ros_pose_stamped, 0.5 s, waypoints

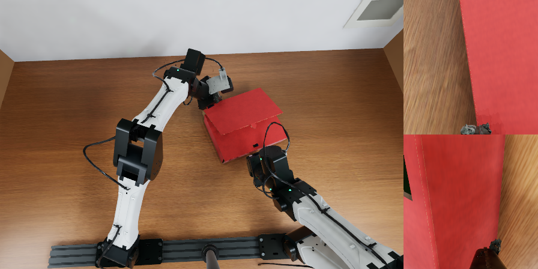R 268 -145 56, 61 22 -76, -72 -25 -65, 0. L 490 -54 75, 12 -63 -77, -99 -17 -1, 0. Camera 68 20 797, 37 -1 -93, -4 -100 -1
right_pose: {position: {x: 0.2678, y: -0.1454, z: 0.0557}, orientation: {x: -0.765, y: 0.543, z: -0.199, w: 0.283}}
right_gripper: {position: 0.0000}
left_pose: {position: {x: 0.4896, y: -0.0539, z: 0.0749}, orientation: {x: 0.716, y: -0.608, z: 0.266, w: 0.216}}
left_gripper: {position: 0.0000}

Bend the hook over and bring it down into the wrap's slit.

right_pose: {position: {x: 0.2677, y: -0.1456, z: 0.0558}, orientation: {x: -0.765, y: 0.543, z: -0.199, w: 0.283}}
left_pose: {position: {x: 0.4971, y: -0.0531, z: 0.0847}, orientation: {x: 0.728, y: -0.586, z: 0.279, w: 0.220}}
